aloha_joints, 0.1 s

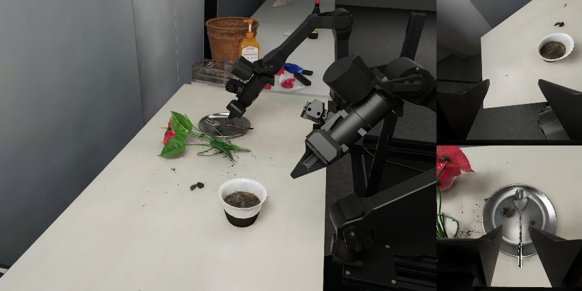R joints 12 100 51 -10 12 17, 392 -251 76, 54 -10 -84, -15 -99 2, 45. L joints 15 32 64 -80 -4 37, 126 346 268, 62 25 -75, -19 -88 -44, 86. Camera 135 946 669, 22 -83 -51, -97 -25 0
[0.267, 0.565, 1.111, -1.390, -0.069, 0.645, 1.00, 0.216, 1.743, 0.888, -0.170, 0.216, 0.297, 0.52]

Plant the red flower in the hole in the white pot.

[0.267, 0.565, 1.111, -1.390, -0.069, 0.645, 1.00, 0.298, 1.770, 1.125, -0.525, 0.226, 0.320, 0.60]
